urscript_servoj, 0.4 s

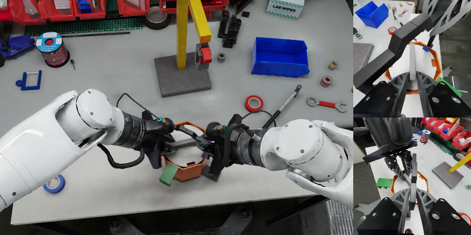R joints -104 36 125 -132 117 36 6, 367 -30 199, 41 53 -74, 85 -52 9, 9. L joints -58 -46 56 -110 -89 23 -43, 383 36 134, 9 -58 -81, -99 -15 -1, 12. Camera 94 51 899, 44 -4 -90, -8 -100 0
servoj([-1.8105, 0.6310, 2.1769, -2.3112, 2.0371, 0.6272, 0.1002]) # right
rq_move(226) # right
servoj([-1.0076, -0.8037, 0.9769, -1.9219, -1.5546, 0.3932, -0.7523]) # left
rq_move(215) # left

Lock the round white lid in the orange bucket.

servoj([-1.8106, 0.6310, 2.1770, -2.3112, 2.0369, 0.6271, 0.0991]) # right
rq_move(255) # right
servoj([-0.9591, -0.8419, 0.9607, -1.8477, -1.5040, 0.3277, -0.8396]) # left
rq_move(255) # left
